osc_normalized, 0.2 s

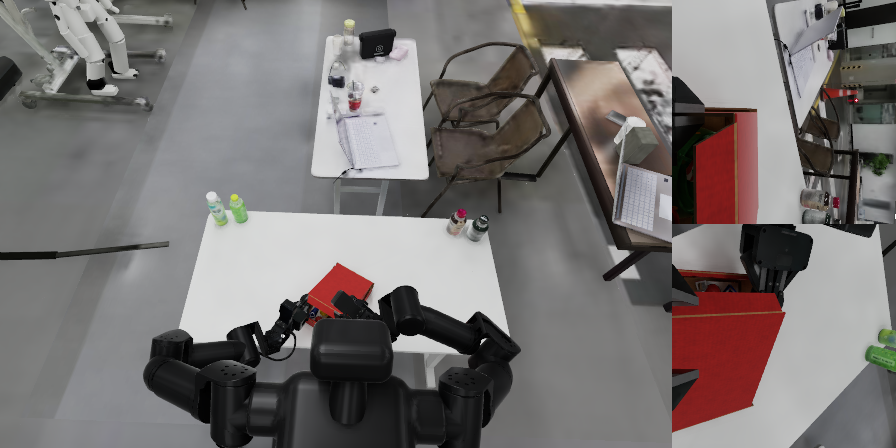R 339 2 216, 55 43 -72, 78 -58 25, 48. L 414 119 100, 83 -49 -28, -51 -86 -1, 3. Camera -103 28 1376, 55 1 -84, 3 -100 1

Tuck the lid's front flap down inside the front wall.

[0.014, 0.028, -0.003, -0.022, 0.039, 0.020, 0.09, 0.001, -0.001, 0.002, 0.000, 0.000, 0.000, 1.00]
